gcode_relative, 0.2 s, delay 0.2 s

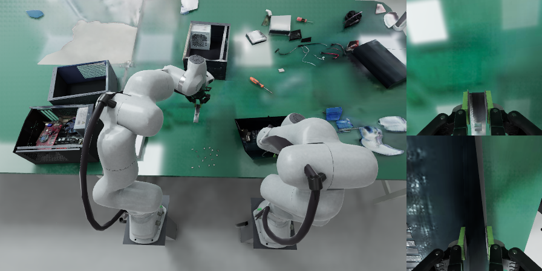R 306 -345 66, 0 -1 -100, -99 -11 0, 30. L 571 77 120, 1 2 -100, -8 -100 -2, 25. Camera -197 12 1211, 46 2 -89, 3 -100 -1

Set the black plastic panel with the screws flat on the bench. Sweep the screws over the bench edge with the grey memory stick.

T1 G91 G1 X0.2 Y-0.1 Z0.4 A0.0 B0.0 C0.0 S0.9
T2 G91 G1 X0.5 Y-0.4 Z0.2 A0.0 B0.0 C0.0 S0.0
